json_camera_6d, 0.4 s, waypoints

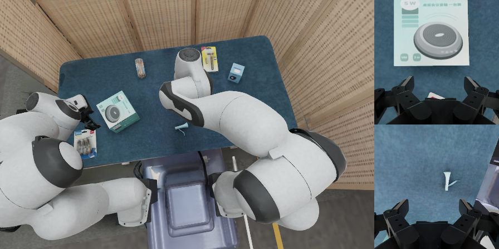R -27 -108 922, -10 36 93, 31 90 -31, 85. L -473 -28 994, 22 16 96, 53 80 -26, 85. Camera 1074, -1 -30 -95
{"right": {"position": [-0.027, -0.108, 0.922], "rotation": [0.944, -0.258, 0.204, 0.313, 0.898, -0.310], "gripper": 0.085}, "left": {"position": [-0.473, -0.028, 0.994], "rotation": [0.815, -0.572, -0.093, 0.534, 0.804, -0.260], "gripper": 0.085}}

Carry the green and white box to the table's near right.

{"right": {"position": [-0.091, -0.120, 0.954], "rotation": [0.924, -0.287, 0.253, 0.359, 0.879, -0.313], "gripper": 0.085}, "left": {"position": [-0.483, -0.031, 1.009], "rotation": [0.805, -0.585, -0.097, 0.549, 0.797, -0.250], "gripper": 0.085}}
